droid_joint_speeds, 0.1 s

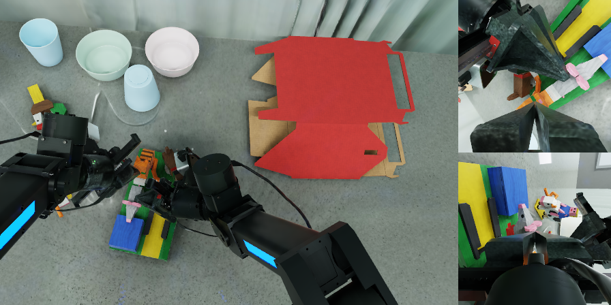R joints 29 133 72 23 -39 63, 409 100 82, 22 85 -48, 13 46 88, 0. L joints -8 119 75 -18 28 -47, 452 109 111, 32 -52 -79, -42 67 -61, 0. Camera 168 6 853, 40 -9 -91, -2 -100 8

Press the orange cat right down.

[0.00, 0.00, 0.00, 0.00, 0.00, 0.00, 1.00, 0.02, -0.02, 0.01, 0.03, 0.04, 0.00, 1.00]
